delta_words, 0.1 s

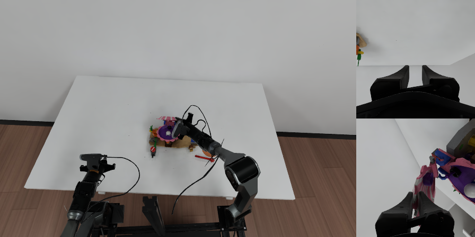R 18 852 584, -56 33 76, -36 73 -58, 8. L -334 877 372, -8 59 80, -100 -3 -7, 19. Camera 1053, 2 82 57, 100 -3 0

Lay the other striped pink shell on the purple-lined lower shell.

R close 8 L down 1 away 2 tipaway 0 open 1
